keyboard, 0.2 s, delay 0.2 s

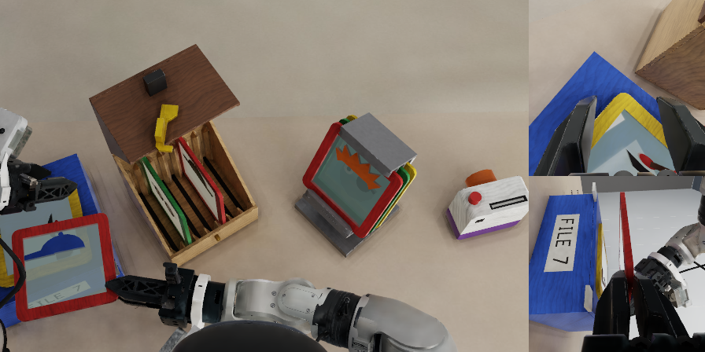R -172 751 233, -99 0 15, 1 -100 3, 5. L -263 750 376, 49 74 46, 83 -24 -50, 45. Camera 859, 1 89 45, 100 -1 0

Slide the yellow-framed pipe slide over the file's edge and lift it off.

R> d25 r4 s3 k10 e3 j5 x5 L> x1
